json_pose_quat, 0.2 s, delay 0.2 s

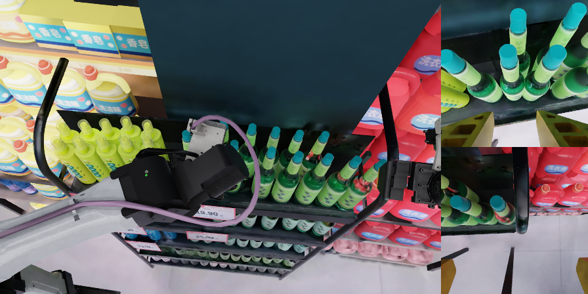R 271 -349 310, 49 0 -87, 2 -100 1, 94. L 281 26 252, 68 -7 -73, -11 -99 -1, 33. Camera 5 -40 842, 47 7 -88, 14 -99 0
{"right": {"position": [0.271, -0.349, 0.310], "rotation": [0.004, 0.968, 0.009, 0.252], "gripper": 0.094}, "left": {"position": [0.281, 0.026, 0.252], "rotation": [0.017, 0.927, -0.053, 0.370], "gripper": 0.033}}

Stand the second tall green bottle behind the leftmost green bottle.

{"left": {"position": [0.285, 0.025, 0.257], "rotation": [0.012, 0.921, -0.045, 0.386], "gripper": 0.032}}
